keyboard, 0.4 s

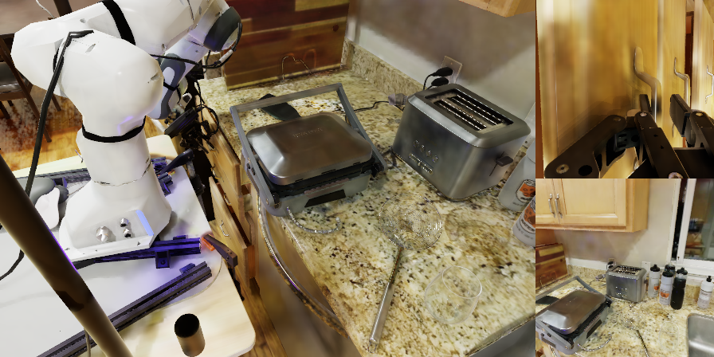R -221 800 1034, 58 82 -4, -78 53 -33, 22. Camera 664, 0 68 73, 100 0 0

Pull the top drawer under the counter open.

> d1 f1 w1 x21
